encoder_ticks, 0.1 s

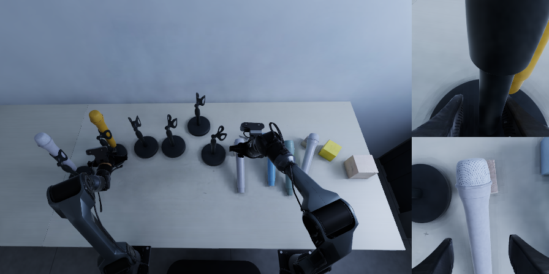R joints 26 105 -80 2 52 23, 388 -126 153, 29 14 -95, 2 -99 -15, 51. L joints 27 124 -46 18 -43 -6, 437 475 41, 84 20 -50, 23 -97 -1, 34. Camera 4 1 967, 48 4 -87, 2 -100 -3
2344,3245,1132,2066,2639,2309,51,2352,3458,1525,2254,1560,1979,34

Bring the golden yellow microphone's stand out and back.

2344,3245,1132,2066,2639,2309,52,2346,3457,1522,2252,1576,1975,0
